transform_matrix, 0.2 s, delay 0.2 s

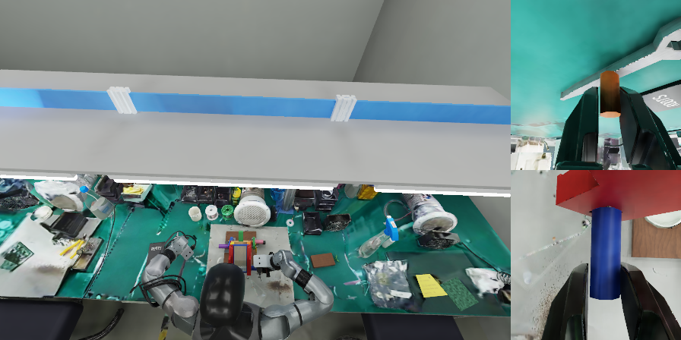R 214 -93 92, -5 52 -85, 99 10 0, 19. L 317 350 25, 27 45 -85, -83 56 4, 14. Camera -48 -66 1090, 64 3 -76, 7 -100 2
right matrix: -0.087 0.995 -0.053 0.214 0.849 0.102 0.518 -0.093 0.521 0.000 -0.854 0.092; gripper: 0.019
left matrix: -0.490 -0.830 0.266 0.317 -0.695 0.556 0.455 0.350 -0.526 0.038 -0.850 0.025; gripper: 0.014

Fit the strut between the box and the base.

right matrix: -0.085 0.995 -0.054 0.213 0.850 0.101 0.517 -0.094 0.520 -0.002 -0.854 0.092; gripper: 0.016
left matrix: -0.497 -0.825 0.270 0.316 -0.691 0.564 0.451 0.349 -0.525 0.037 -0.850 0.045; gripper: 0.000
